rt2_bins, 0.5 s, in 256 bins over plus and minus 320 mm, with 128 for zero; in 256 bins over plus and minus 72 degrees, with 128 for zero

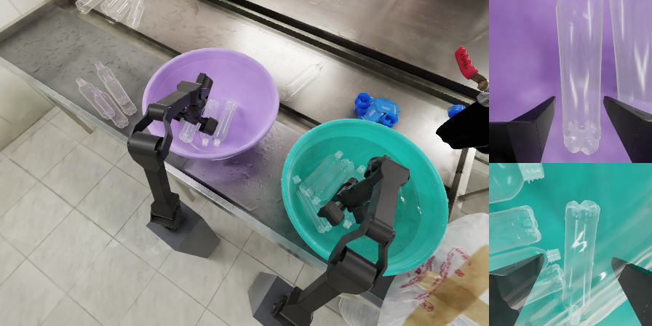R 325 -170 99, -29 27 -92, -91 20 35, 82. L 316 415 55, -5 34 -94, 29 -90 -34, 60. Camera 21 -53 840, 34 23 -91, 59 -81 1

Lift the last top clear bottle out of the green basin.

0 124 130 123 128 125 125 59 128 128 128 128 128 128 78
